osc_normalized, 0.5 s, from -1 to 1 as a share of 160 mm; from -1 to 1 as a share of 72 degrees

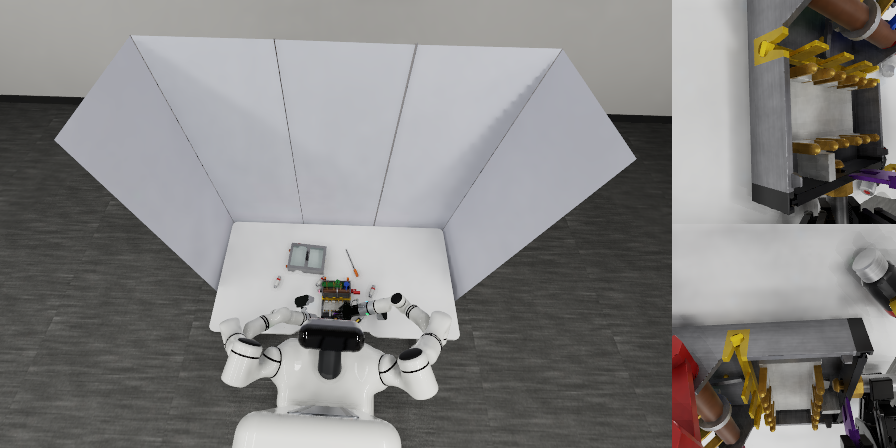R 258 -17 82, -3 77 -64, -100 -4 0, 8. L 223 -7 25, 9 -70 -71, 4 -71 71, 17. Camera -82 -11 1504, 50 2 -87, 6 -100 1

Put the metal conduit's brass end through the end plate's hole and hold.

[0.002, -0.001, -0.076, 0.000, 0.000, 0.000, 1.00, 0.000, 0.000, 0.000, 0.000, 0.000, 0.000, 0.89]
